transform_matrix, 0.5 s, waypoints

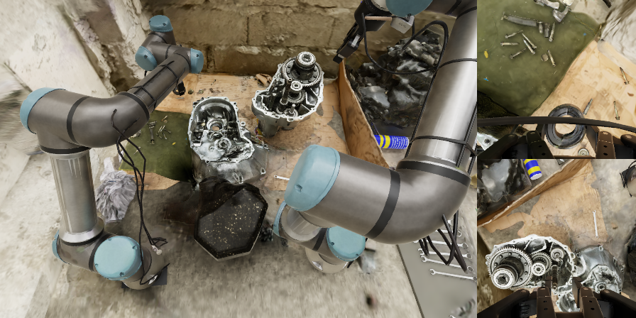R 462 -347 471, 13 22 -97, -86 51 0, 31. L 716 199 122, -1 0 -100, 92 39 0, 57. Camera -135 -19 986, 48 -2 -88, -7 -100 -2
right matrix: -0.488 -0.863 0.131 0.462 -0.833 0.505 0.224 -0.347 -0.260 0.000 -0.966 0.471; gripper: 0.031
left matrix: -0.393 0.920 -0.006 0.716 0.920 0.393 0.005 0.199 0.007 -0.004 -1.000 0.122; gripper: 0.057

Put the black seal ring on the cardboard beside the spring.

right matrix: -0.488 -0.863 0.133 0.462 -0.833 0.506 0.224 -0.347 -0.260 -0.001 -0.966 0.471; gripper: 0.030
left matrix: -0.480 0.877 -0.006 0.795 0.877 0.480 0.005 0.041 0.007 -0.003 -1.000 0.067; gripper: 0.017
